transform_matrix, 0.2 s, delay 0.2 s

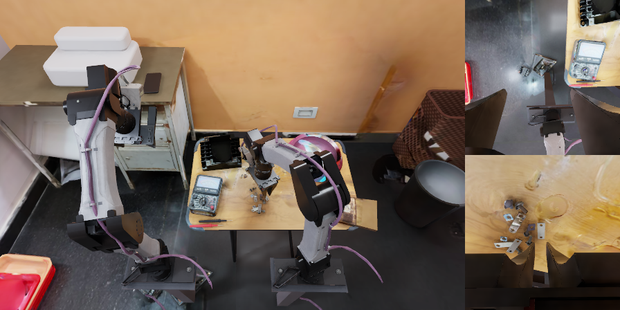R 259 -109 33, 3 2 -100, 48 -88 0, 15. L 273 269 312, 48 -1 -88, -3 -100 -1, 87. Camera -178 -24 905, 57 4 -82, 2 -100 -3
right matrix: 0.877 0.479 0.031 0.259 0.479 -0.878 0.018 -0.109 0.035 -0.001 -0.999 0.033; gripper: 0.015
left matrix: 0.875 -0.030 0.483 0.273 -0.029 -1.000 -0.010 0.269 0.483 -0.005 -0.876 0.312; gripper: 0.087

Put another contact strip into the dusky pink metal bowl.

right matrix: 0.879 0.476 -0.015 0.259 0.476 -0.880 -0.012 -0.111 -0.019 0.003 -1.000 0.010; gripper: 0.014
left matrix: 0.875 -0.030 0.484 0.273 -0.029 -1.000 -0.010 0.269 0.484 -0.006 -0.875 0.312
